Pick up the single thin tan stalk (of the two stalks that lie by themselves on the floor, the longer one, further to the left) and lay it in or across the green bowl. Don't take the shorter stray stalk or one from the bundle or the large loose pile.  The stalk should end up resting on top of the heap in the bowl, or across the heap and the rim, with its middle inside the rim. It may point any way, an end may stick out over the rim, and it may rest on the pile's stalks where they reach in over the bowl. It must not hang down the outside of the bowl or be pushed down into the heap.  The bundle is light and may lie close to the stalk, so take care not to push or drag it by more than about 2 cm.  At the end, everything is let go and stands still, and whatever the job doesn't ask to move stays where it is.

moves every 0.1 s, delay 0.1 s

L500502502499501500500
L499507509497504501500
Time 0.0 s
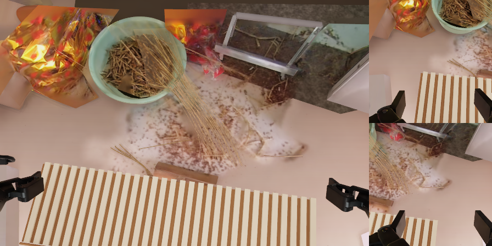C572 R582664275500587549600501500088 L409666277499588547600501501087

L499515520495509502500
L500525531492514503500
L504536541490518504500
L511547550487522505500
L521558557486525507500
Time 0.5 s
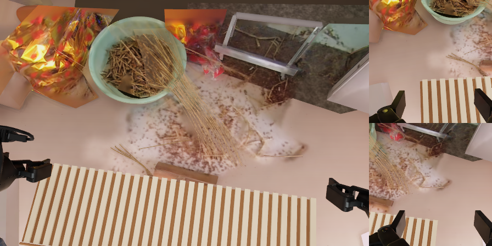C572 R582664275500587549600501500088 L410677289503593536598504481087

L532570561485528508500
L545581562485530509500
L557591558485532510500
L568598551486533512500
L576603540486533512500
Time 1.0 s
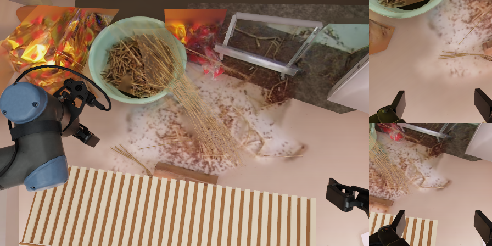C572 R582664275500587549600501500088 L428712316500599512578507438087

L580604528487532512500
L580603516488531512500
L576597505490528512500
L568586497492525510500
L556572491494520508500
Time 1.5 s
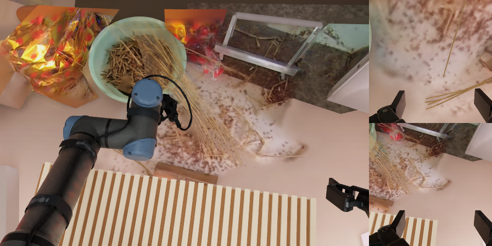C572 R582664275500587549600501500088 L464758326483598496538503408087

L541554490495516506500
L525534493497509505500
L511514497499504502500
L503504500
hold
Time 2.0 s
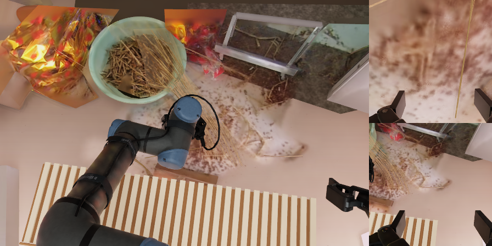C572 R582664275500587549600501500088 L478777323475597495521500402087

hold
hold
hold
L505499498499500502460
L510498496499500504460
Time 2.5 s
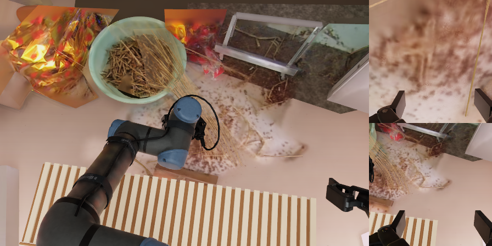C572 R582664275500587549600501500088 L478777323474597495521500402087

L514498493498500506460
L513500492499500506460
L512500492498500506464
L507500495499500504476
L506500495499500504489
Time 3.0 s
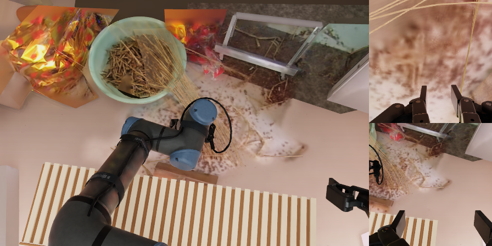C572 R582664275500587549600501500088 L483776320467594493521500402028

L505501494499500504500
L508501492499500505500
L507501493499500505500
L506501493499500505500
L505501495499500504500
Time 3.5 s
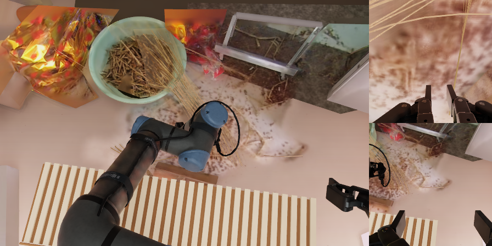C572 R582664275500587549600501500088 L486776318460591492521500402022

L504501496
L504501496499500502500
L503501495
L503501495
L502502495
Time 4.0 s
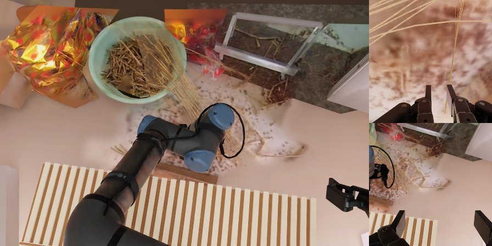C572 R582664275500587549600501500088 L487776316457590491521500402022

L503501496500500501500
L503501496
L503500497
L502501496499500501500
L502501496
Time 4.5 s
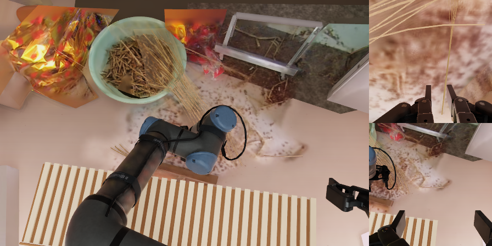C572 R582664275500587549600501500088 L488776315456589491521500402022

L502501497
L502501497
L502501497500500501500
L501501496
L501501496
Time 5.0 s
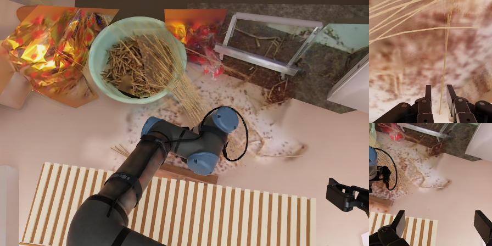C572 R582664275500587549600501500088 L489776314456589490521500402022

L501502496499500501500
L502501497
L502501497
L502501498
L501501498
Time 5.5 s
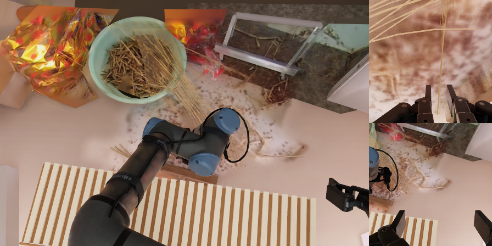C572 R582664274500587549600501500088 L490776313455589490521500402022

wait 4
L501502499500500501491
L501502499500500501491
L500503499500500501491
L500502499
L500502499501501501500
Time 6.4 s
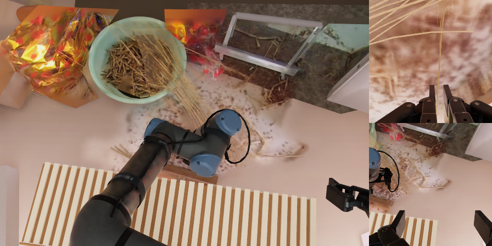C572 R582664274500587549600501500088 L490777312454588490521500402013

L501502500
L500503500
L500503500
L500503500
L500503500
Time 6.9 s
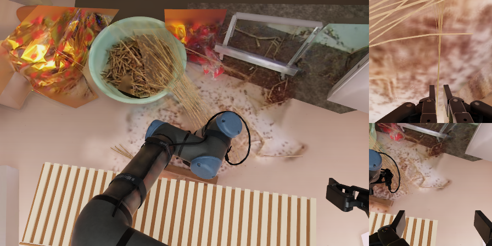C572 R582664274500587549600501500088 L490778312453588491520501402013

L500503500
L500503500
L500503500
L500503500
L500502500
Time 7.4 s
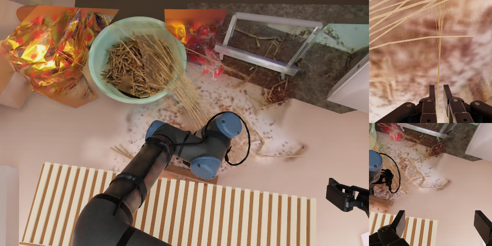C572 R582664274500587549600501500088 L490779312453588491520501402013

L500502500
L500503500
L500503500
L500503500
L500503500
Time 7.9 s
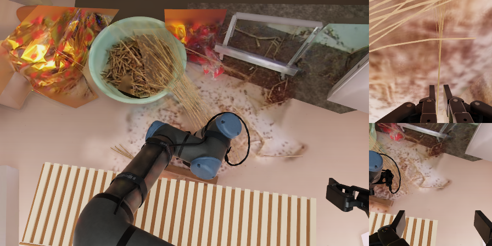C572 R582664274500587549600501500088 L490780312453588491520501402013

L500503500
L500503500
L500503500
L500503500
L500500500
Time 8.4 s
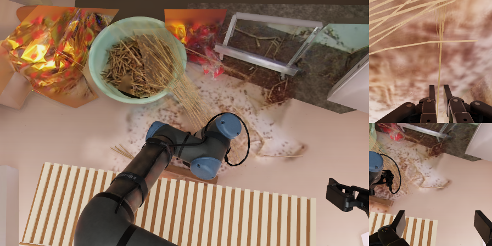C572 R582664274500587549600501500088 L490781312453588491520501402013

hold
L500499500
L500498500
L500497500
L501497500
L501497501500500500486
L501497501501500500486
L501498501501500500487
hold
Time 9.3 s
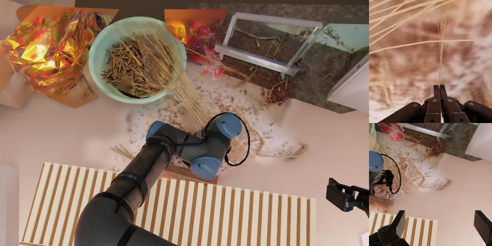C572 R582664274500587549600501500088 L490781312453588491520500402002

L501498501
L500498501
L500498501
L500498501
L500498501
L500498501
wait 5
L499485503
L498470506
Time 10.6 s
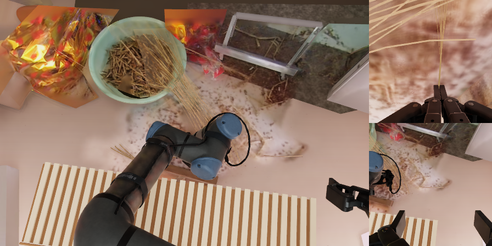C572 R582664274500587549600501500088 L490780312453588491520501402002

L494452513
L490445516
L485442521500506500498
L482443522500512500498
L479446525500518500498
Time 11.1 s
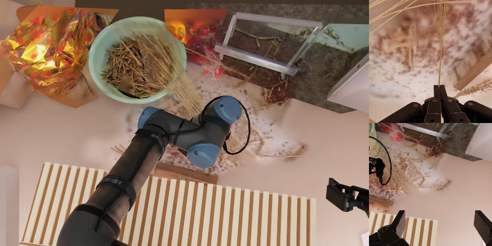C572 R582664274500587549600501500088 L486758319453588493516501401002

L478448526500520500498
L476451528500521500498
L475452528500521500498
L473453528500518500498
L473454528500516500498
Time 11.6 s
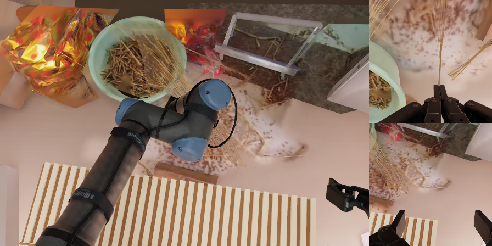C572 R582664274500587549600501500088 L475735331453588508484501401002

L483472518500509500498
L493489508500504500498
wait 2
L500502501
L499506504498503498498
L497512508497506496498
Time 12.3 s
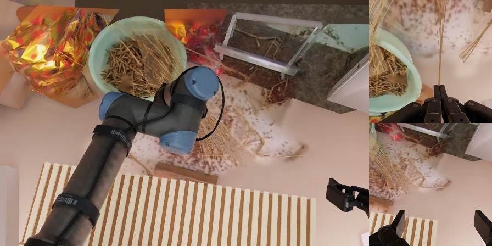C572 R582664274500587549600501500088 L469725337454588513473501404002

L494519512495509494498
L492524515494511493498
L491526519494514492498
L490529521494517491498
L488530523495520491498
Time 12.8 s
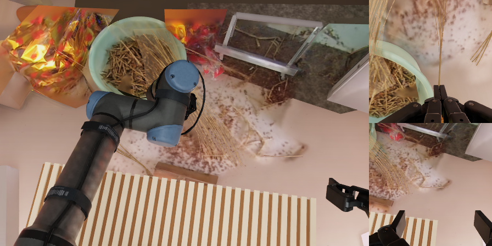C572 R582664274500587549600501500088 L465734345468594514454498411002

L486530525496521491498
L485528526498522491498
L485527526499523491498
L484525525501523491498
L484522524502522492498
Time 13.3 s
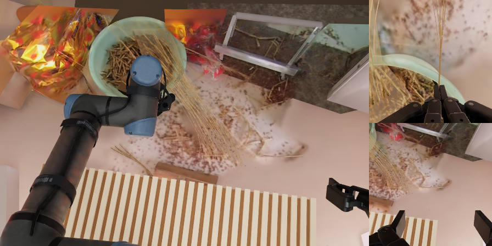C572 R582664274500587549600501500088 L459745355486597519428504430002

L484519522504521493498
L485517520504520495498
L486514517505517496498
L488512514504514497498
L491509509503510498498
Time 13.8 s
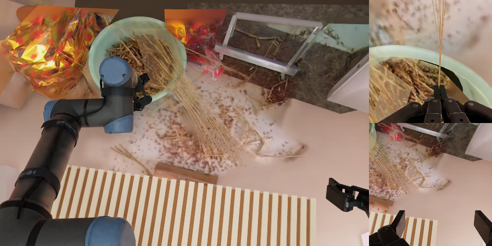C572 R582664274500587549600501500088 L452751365502596528411515456002

L494507505502507499498
L498505502
L500504500
L501504499
L501503499
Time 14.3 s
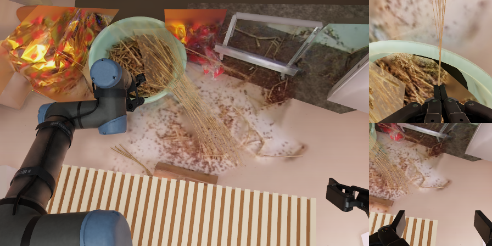C572 R582664275500587549600501500088 L450753367506595531408517464002

L501503499
L500503499
L500503499
L501502500
L501502500
L500502500499500500519
L500502500499500500519
L500502500499500500519
L501502500500500500508
L501502500
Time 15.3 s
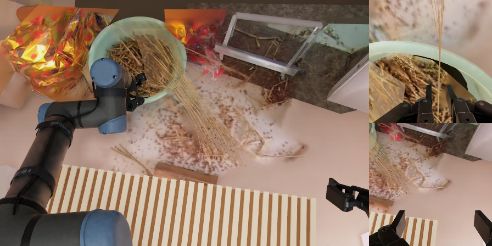C572 R582664275500587549600501500088 L450753367506595530408517464021

L501502500
L501502499
L501502499
L500502499
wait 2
L500489499499500500505
L500477498498500500505
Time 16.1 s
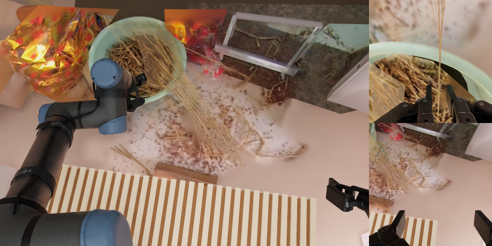C572 R582664275500587549600501500088 L450753367506595530408517464021

L500460494492499501526
L499451490488499502521
L499448485484498503540
L499451481484499504529
L500455477485499503540
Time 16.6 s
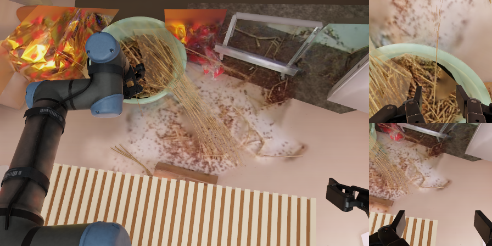C572 R582664275500587549600501500088 L450736362503599513408508460050

L500457475488499503534
L500473484493499501522
L500486494498500501511
L500497501
L500498501
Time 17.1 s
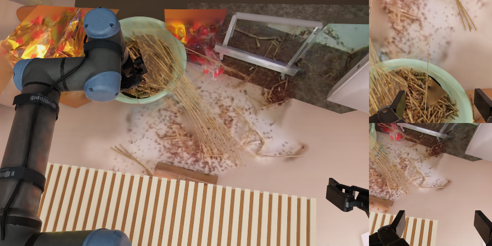C572 R582664275500587549600501500088 L450724355500600499409500459087

L500498500
L500498500
L500498500
L500498500
L500498500
L500498500
L500498500
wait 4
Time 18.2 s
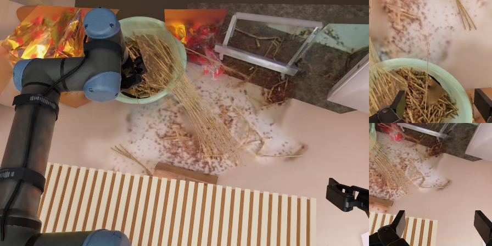C572 R582664275500587549600501500088 L450724355500600499409500459087

hold
hold
hold
hold
hold
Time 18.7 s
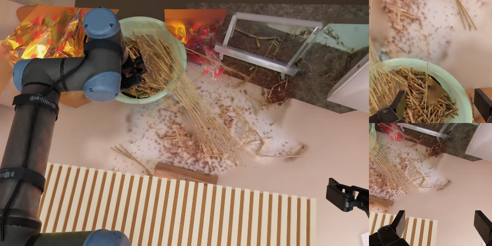C572 R582664275500587549600501500088 L450723355500600499409500459087

hold
hold
hold
hold
hold
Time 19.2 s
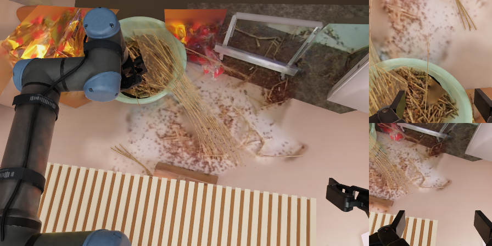C572 R582664275500587549600501500088 L450723355500600499409500459087

done
